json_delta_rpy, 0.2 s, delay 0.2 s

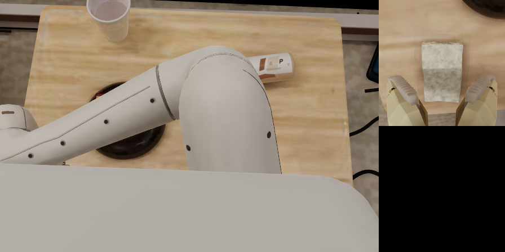R 365 251 63, 0 -1 -100, -10 -100 1, 107. Camera 146 -39 1074, 34 1 -94, 3 -100 0

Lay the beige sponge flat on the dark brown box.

{"arm": {"position": {"x": 0.5, "y": 0.3, "z": -21.9}, "grip": 0.74}}
